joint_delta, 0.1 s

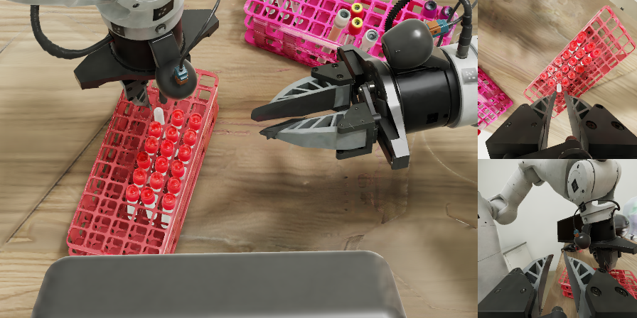R joints -35 -32 10 -88 76 -5 73, 337 -43 242, -22 97 0, 93 22 -29, 26. L joints 152 83 -121 -86 -34 -12 -45, 439 69 111, 0 0 -100, -49 87 0, 20. Camera 6 -4 842, 44 -2 -90, -1 -100 1

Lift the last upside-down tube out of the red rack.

R500500500500500500500499 L504499500503501499498499
